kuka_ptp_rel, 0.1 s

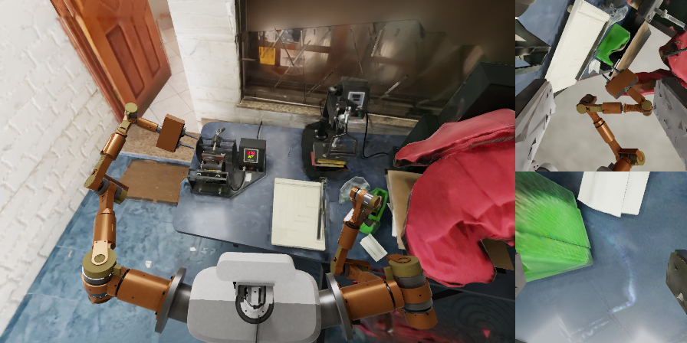R joints 123 -101 -65 -116 -49 135 92, 357 -471 133, -5 -39 -92, -74 64 -23, 59. L joints 19 59 -49 -36 -128 89 -36, 662 317 303, -10 -91 -40, 45 -40 80, 41. Camera -140 -3 1265, 56 1 -83, 4 -100 1

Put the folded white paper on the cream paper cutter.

R: PTP_REL {A1 -1.29, A2 1.18, A3 -1.83, A4 -0.34, A5 0.53, A6 0.42, A7 1.29}
R: GRIP(53.6)
L: GRIP(42.2)
